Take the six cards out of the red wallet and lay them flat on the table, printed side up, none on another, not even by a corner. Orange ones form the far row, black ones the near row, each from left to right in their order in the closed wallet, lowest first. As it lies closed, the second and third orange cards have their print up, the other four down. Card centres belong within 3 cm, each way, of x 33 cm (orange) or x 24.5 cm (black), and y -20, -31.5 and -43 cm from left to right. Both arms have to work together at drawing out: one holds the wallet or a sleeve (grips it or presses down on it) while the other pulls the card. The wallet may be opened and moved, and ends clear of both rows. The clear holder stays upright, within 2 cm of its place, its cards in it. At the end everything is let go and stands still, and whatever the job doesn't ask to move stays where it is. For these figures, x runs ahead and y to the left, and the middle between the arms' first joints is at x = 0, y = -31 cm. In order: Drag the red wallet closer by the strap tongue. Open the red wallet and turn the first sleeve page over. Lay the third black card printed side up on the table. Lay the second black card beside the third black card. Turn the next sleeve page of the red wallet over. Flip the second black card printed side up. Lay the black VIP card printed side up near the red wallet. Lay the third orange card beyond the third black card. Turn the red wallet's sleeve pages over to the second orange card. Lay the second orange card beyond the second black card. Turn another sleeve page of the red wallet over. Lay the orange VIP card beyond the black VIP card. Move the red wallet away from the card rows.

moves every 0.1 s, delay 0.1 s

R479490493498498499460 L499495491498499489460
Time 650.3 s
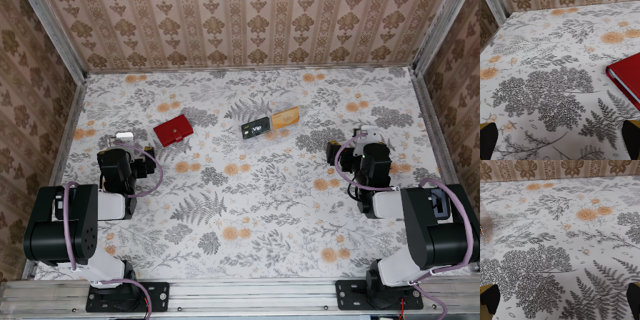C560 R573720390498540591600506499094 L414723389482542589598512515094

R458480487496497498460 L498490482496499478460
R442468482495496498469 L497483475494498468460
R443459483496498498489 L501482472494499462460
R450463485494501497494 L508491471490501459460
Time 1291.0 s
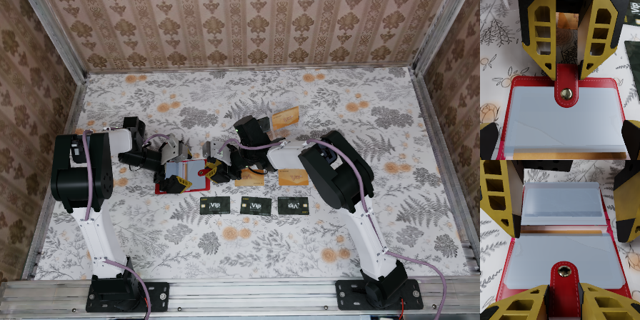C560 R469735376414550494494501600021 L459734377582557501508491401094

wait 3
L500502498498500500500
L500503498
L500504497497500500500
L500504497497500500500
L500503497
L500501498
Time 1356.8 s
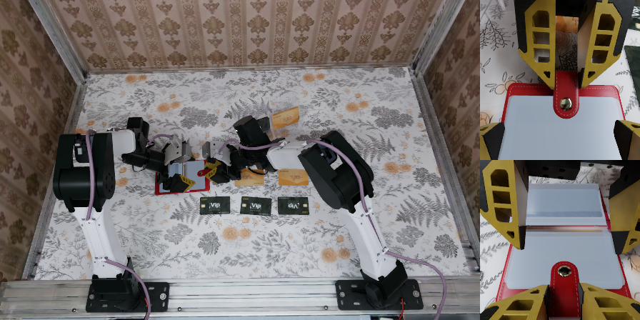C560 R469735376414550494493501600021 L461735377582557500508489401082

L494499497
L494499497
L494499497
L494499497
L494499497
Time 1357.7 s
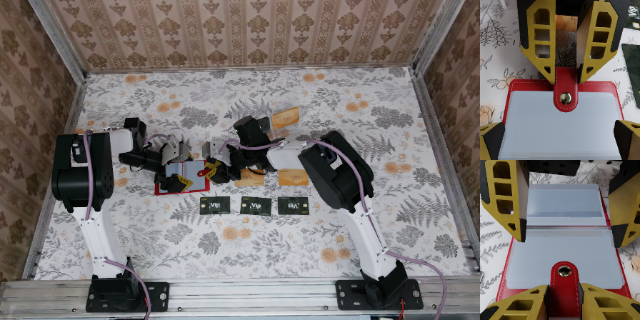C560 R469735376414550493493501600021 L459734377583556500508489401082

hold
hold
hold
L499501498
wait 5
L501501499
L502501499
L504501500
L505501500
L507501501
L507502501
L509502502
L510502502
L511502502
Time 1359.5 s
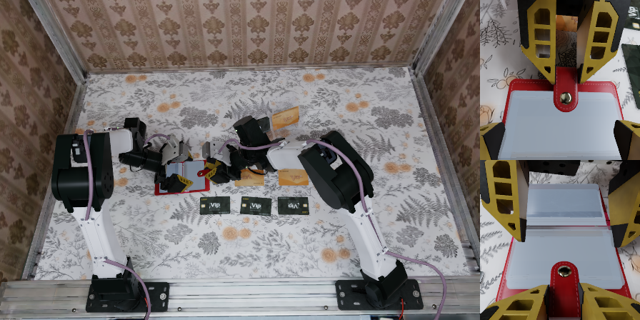C560 R469735376414550493493501600021 L459734377583556500508488401082

L513502503
L512502502
L511502502
L511502502
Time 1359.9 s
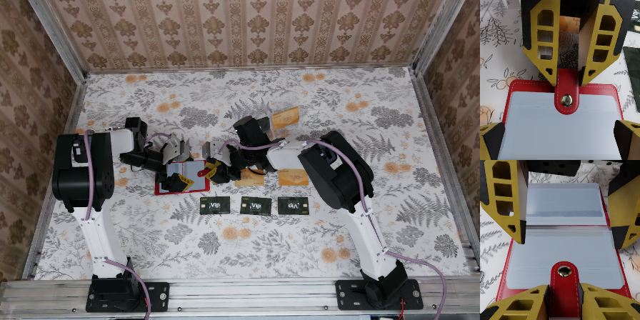C560 R469735376414550493493501600021 L460734377582557500510486401082

L510502502
L510502502502502500500
L510502502502502500500
L510502502502502500500
L510501502502502500500
L510501502502502500500
L510501502502502500500
L510502502502502500500
L510502502502502500500
L510501502502502500500
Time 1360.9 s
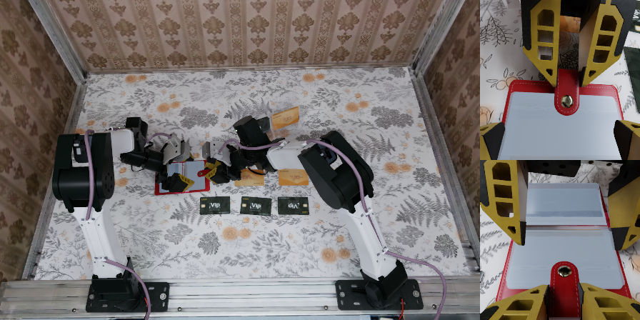C560 R469735376414550493493501600021 L460735377582557500510486401082

L509501502
L509500502
L508500502
L508500502
L508500502
L508500502
L508500502
L508500502
L506499502
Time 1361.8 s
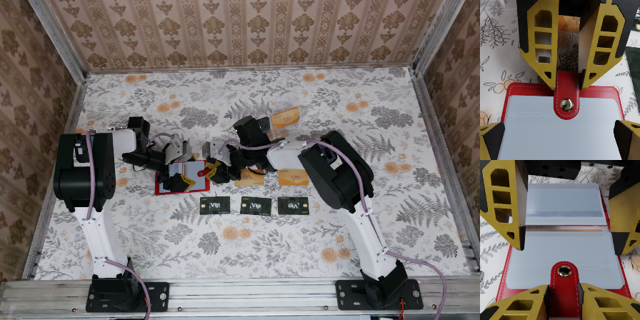C560 R469735376414550493493501600021 L461735377582558500509487401082

L504499502
L502499502
L502499502
L502499502
L502499502
L502499502
L502499502
L502499502
L501499501
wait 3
L501499501501500499509
L501499501501500499509
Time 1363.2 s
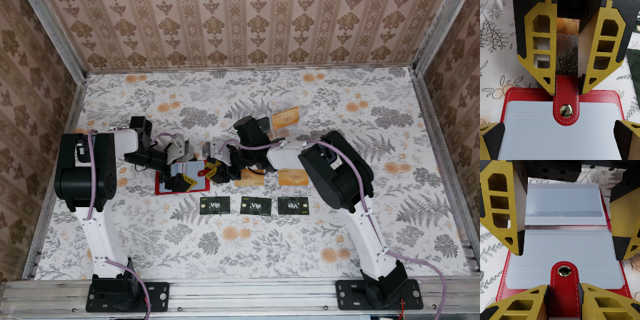C560 R469735376414550494493501600021 L462735377582558499508488401083

L500500502501500499505
R499500498 L497500503
R499500498 L496501503
R499500498 L496501503
R499500498 L496501503
R499500498 L496502503
R499500498 L496502503
R500500498 L496503503
R499500498 L496503503
R500500498 L496502503
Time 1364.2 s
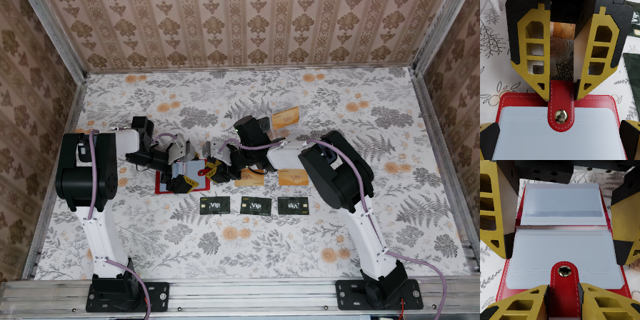C560 R469735376414550494494501600021 L463735377583556499507487401090

R500500498 L496502503
R500500498 L495502502
R500500498 L495502503
R499500498 L495502503
R500500498 L495502503
R500500498 L495502503
L495502503
R500500498 L495502503
R500500498 L496502502
L496502502
L497502502
L497502502
L497502502
L497501502
L497501502
L497501502
L497501502
L497501502
L497501502
L497501502
L497501502500499501495
L498501501500500501495
L499501501500500501494
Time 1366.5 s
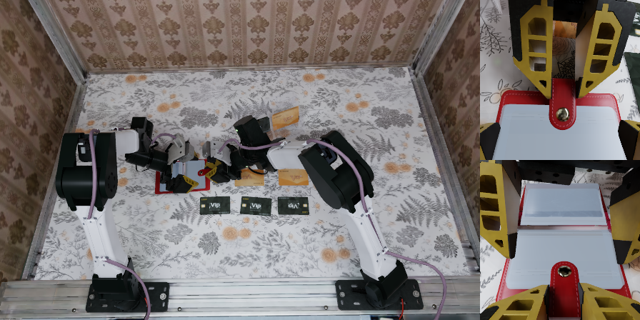C560 R469735376414550494494501600021 L463735377583556499508487401087

hold
hold
hold
hold
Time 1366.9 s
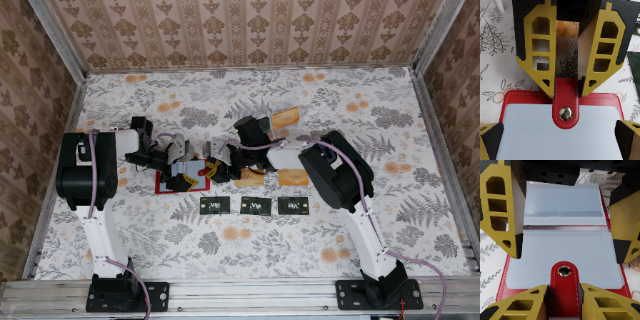C560 R469735376414550494494501600021 L463735377583556499508488401083

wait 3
L499500498
L498500498
L497500498
L496500498
L495500498
L495501498
L495501498
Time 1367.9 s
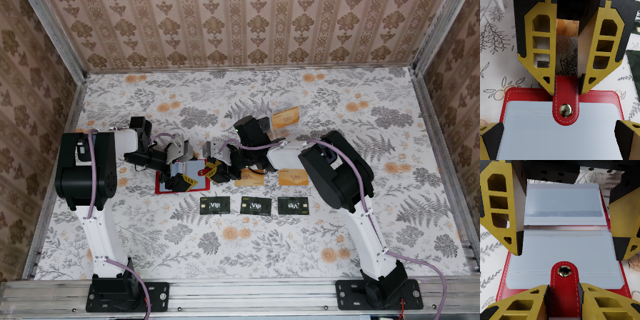C560 R469735376414550494494500600021 L462735377583556499508488401083

L496501498
L497500498
L498500498
L498500498
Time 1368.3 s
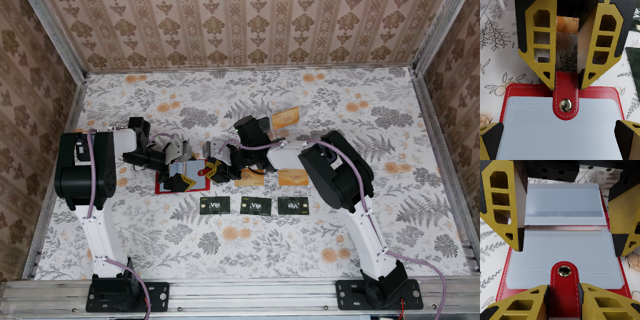C560 R469735376414550494494500600021 L461735377583556499508488401083

L498500498
L498500498
L499500498
L499500498
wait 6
L499495499499500500511
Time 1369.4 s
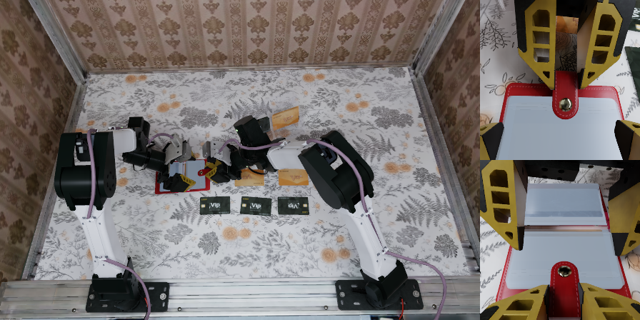C560 R469735376414550494494500600021 L461735377583556499507488401083

L498489499499500500511
L498484500500500500507
L498480503
L493481502507500500500
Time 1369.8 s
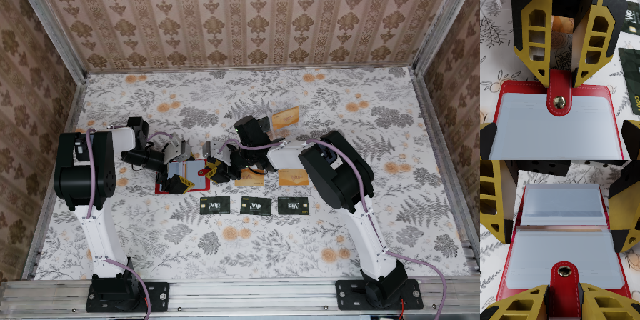C560 R469735376414550494494501600021 L460734376582557497508484402094

L489482500510500500500
L485483498513500500500
L486486497514501500500
L490489497514501500500
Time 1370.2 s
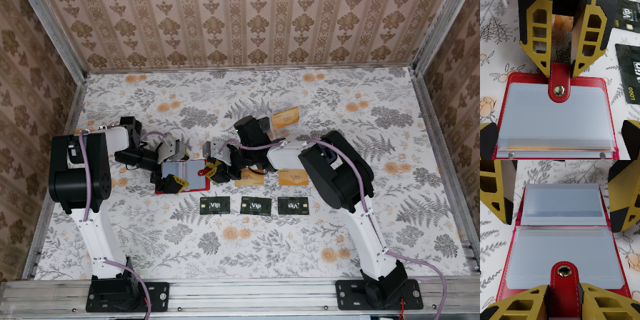C560 R469735376414550494494501600021 L456732376582557500509487401094

L494493499512502500500
L496495501511502500500
L498497504511502500500
L499499504510501500500
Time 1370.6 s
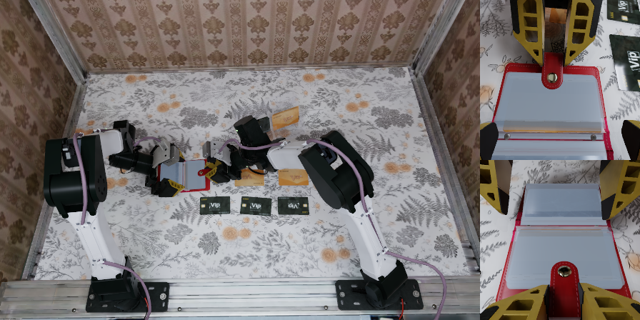C560 R469735376414550494494501600021 L453732374582557502509491401094

L500500505509501500500
L500500507509501500500
L500499509510501500500
L500499509509500500500
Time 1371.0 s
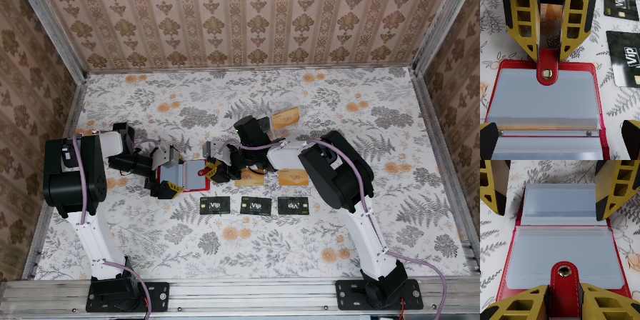C560 R469735376414550494494501600021 L453733373582557501508491401094

L500499509509500499500
L500499508509500499500
L500499508508500499500
L501499507508500499500
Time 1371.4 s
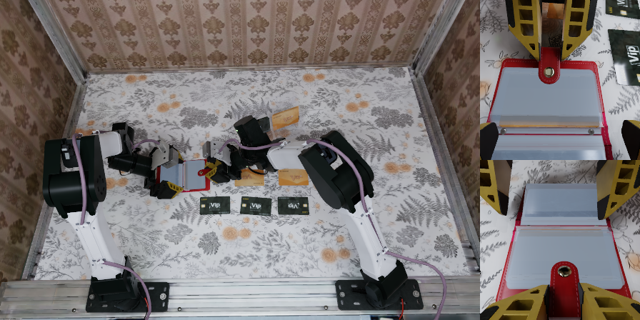C560 R469735376414550494494501600021 L453733373582558502508492401094

L502498507508501499500
L502498507508501499500
L502498508508501499500
L502498507508500499500
L502498507508500499500
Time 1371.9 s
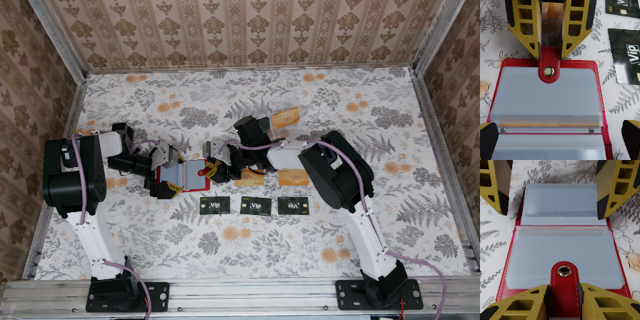C560 R469735376414550494494501600021 L453733373582558502508492401094

L502498507508500499500
L502498508508500499500
L502497508508500499500
L502497508507500499500
L502497508507500499500
L502497508507500499500
L502497508507500499500
L502497508507500499500
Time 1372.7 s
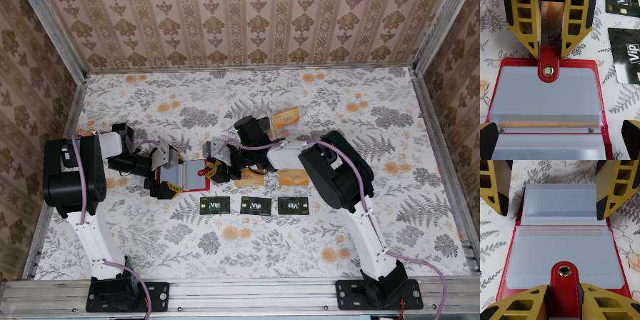C560 R469735376414550494494501600021 L453733373582558503508493401094

L502497507507500499500
L502497506506500499500
L502496504504500499500
L502495504504500499500
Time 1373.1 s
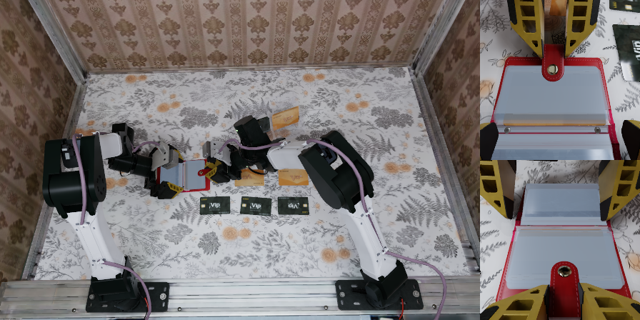C560 R469735376414550494494501600021 L453734374582558504508496400094

L502495503503500499500
L502495503503500499500
L502495502
L502495502
L502495502
L502495502
L502495502
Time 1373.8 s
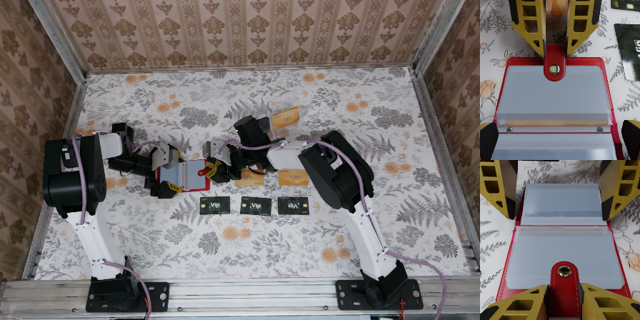C560 R469735376414550494494501600021 L452734374582558505508497400094

L502495502
L502494502
L501494502
L501495502
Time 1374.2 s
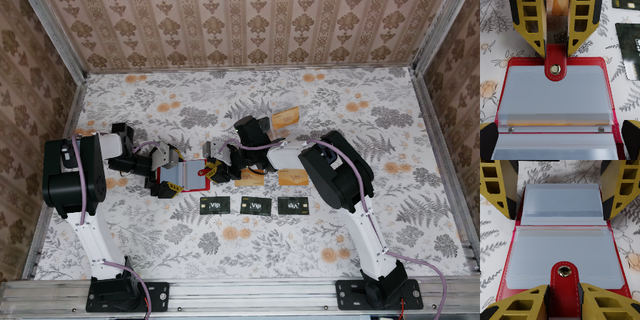C560 R469735376414550494494501600021 L452734374581558506508498400094

L501496501
L502496501
R499500500500500498490 L502496501
R499500500501500496490 L501496501
R499499500501500494490 L501496501
R499499500501500492490 L501495501
R499500501501500491490 L502495501
R499500501501500491490 L501495501
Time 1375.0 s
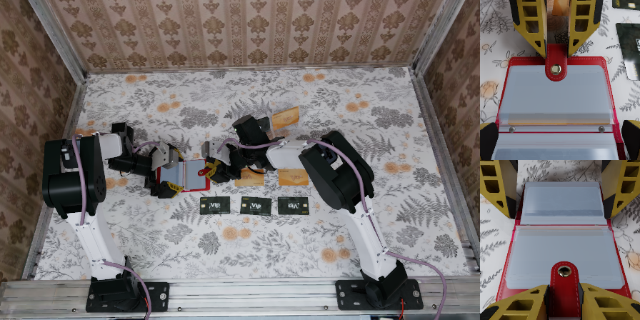C560 R469735376415553495494501600021 L452734375581558506508498400094

R500501502501500492490 L501495501
R500502502501501494490 L501495501
R500503502501501495490 L501495501
R500503502501501496490 L501495501
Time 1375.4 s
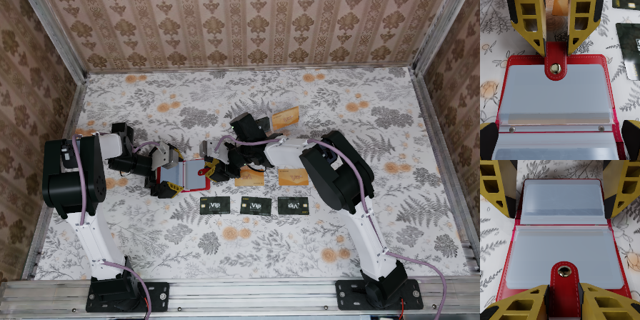C560 R469734376417556494493501600021 L452734375581558506508499400094

R500503502501501496490 L501496501
R500503502501501496490 L502496501
R500503502501501496490 L502496501
R500503502501501496490 L501496501
R500503502501501496490 L501496501
R500503502501501497490 L501496501
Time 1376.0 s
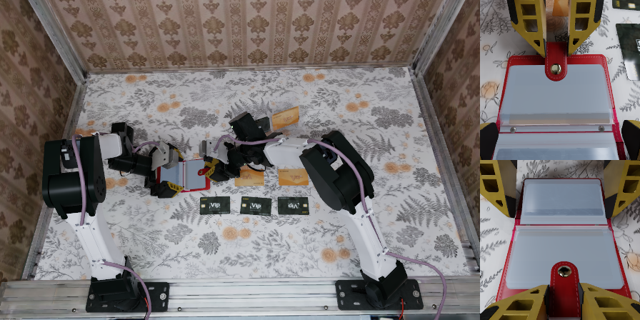C560 R469734376418557494493501600021 L452734375581558506508499400094

R501504502 L501496501
R501504502 L501496501
R501504502 L501496501
R501504502 L502496501
R500504502 L501496501
R501504502 L501497501
R501504502 L501497501
R500504502 L502497501
R500500502500501500490 L501497501
R500496502500501501490 L501497501
R499492502500501502490 L501497501
R499489502500501503490 L501497501
R498485501500501505490 L501497501
R497482501500501506490 L501497501
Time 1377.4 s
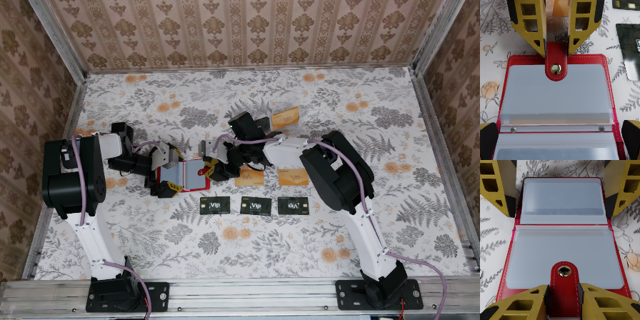C560 R469734376419558494493500600021 L452734375581558506508499400094

R495479500500500508490 L501497501
R494476500500500509490 L501497501
R493475499499499509490 L501497501
R491474499499499510490 L501497501
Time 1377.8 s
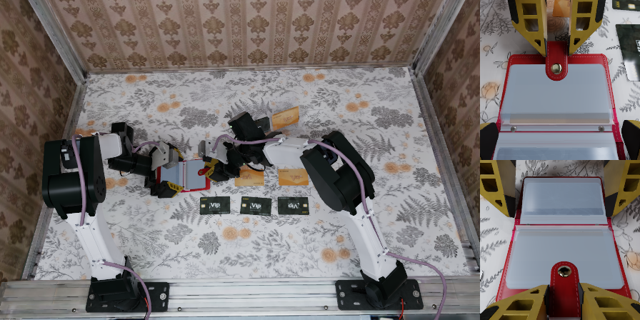C560 R469734376419559495494500600021 L453734375582558506508499400094

R491474499499499510490 L501498500
R491473499500499510490
R492473500500499510490
R492474500500499510490
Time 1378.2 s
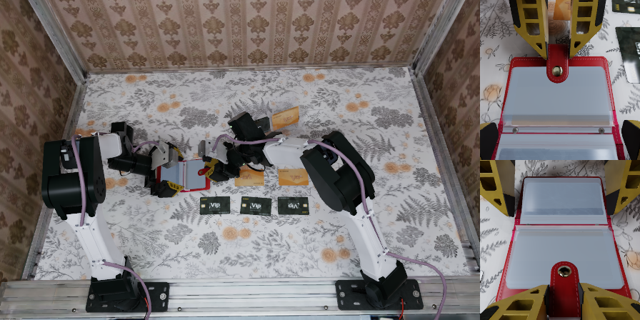C560 R469734376420559495495501600021 L453733375582557506508500400094

R492474500500499510490
R492474500500499510490
R492474500500499510490
R492474500500499510490
R491474500501498510490
R490475501503497510490
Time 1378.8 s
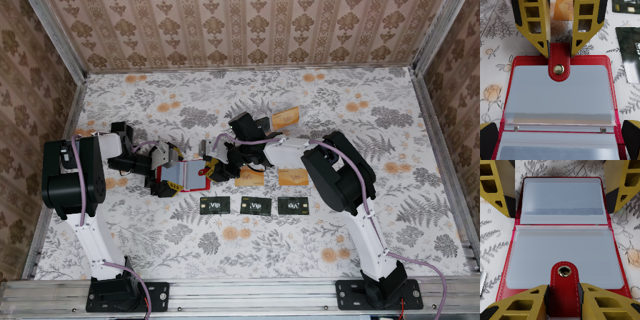C560 R470733376419559495497504600021 L453733375582557506508500400094

R490477501504496510490
R490478501505496509490
R490478502505496509490
R490478502505496509490
